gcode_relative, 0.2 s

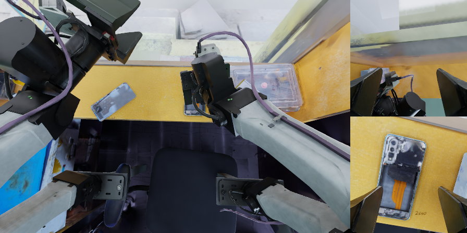R 321 -93 56, 64 11 -76, 21 -98 4, 86. L 376 84 285, 87 -49 -5, -5 -18 98, 86. Camera 108 -19 578, 22 3 -97, 4 -100 -2

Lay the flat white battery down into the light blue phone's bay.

T1 G91 G1 X0.0 Y-30.2 Z28.0 A-0.4 B-0.4 C10.3 S87.0
T2 G91 G1 X0.0 Y0.0 Z0.0 A0.0 B0.0 C0.0 S87.0
